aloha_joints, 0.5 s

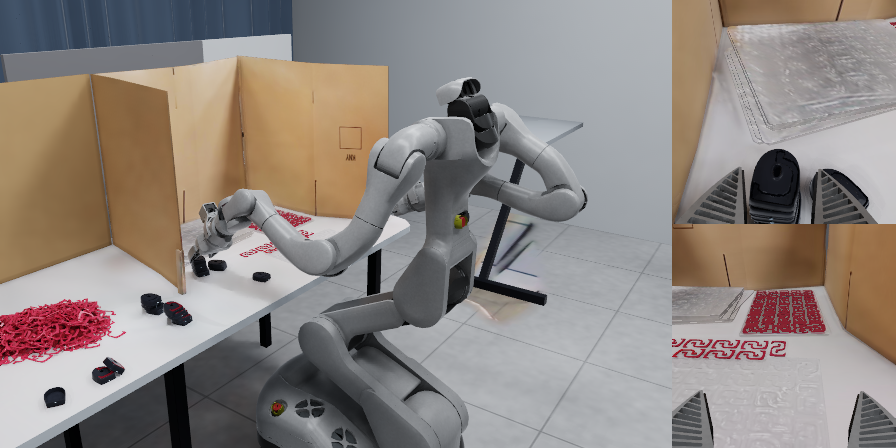R joints -148 1 0 -164 1 -36 1, 125 -225 133, 90 1 -43, 0 -100 -3, 119. L joints 70 24 1 -104 -11 66 -23, 431 259 62, 73 -24 -64, -31 -95 0, 56. Base. Camera -961 1443 818, 56 -76 -34, -80 -59 0
[1.222, 0.427, 0.012, -1.818, -0.184, 1.144, -0.408, 0.47, -2.574, 0.009, 0.006, -2.857, 0.024, -0.629, 0.009, 0.99, 0.000, 0.000, 0.000]

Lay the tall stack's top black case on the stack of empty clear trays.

[1.200, 0.430, 0.028, -1.773, -0.183, 1.115, -0.417, 0.36, -2.574, 0.009, 0.006, -2.857, 0.024, -0.629, 0.009, 0.99, 0.000, 0.000, 0.000]
